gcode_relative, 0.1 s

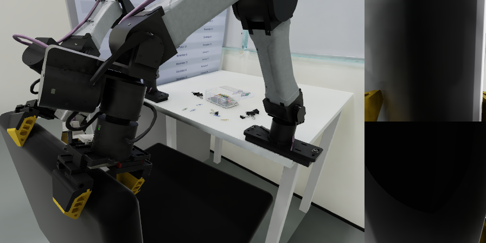R -481 -236 77, -37 -2 -93, 92 11 -37, 73. L -504 -10 85, -58 -42 -70, -75 -7 66, 83. Camera -556 -500 330, 62 66 -43, 73 -69 0

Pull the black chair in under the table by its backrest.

T1 G91 G1 X0.5 Y1.1 Z0.2 A0.0 B-0.1 C-0.2 S31.3
T2 G91 G1 X1.2 Y1.6 Z-0.9 A0.0 B0.0 C0.0 S71.6
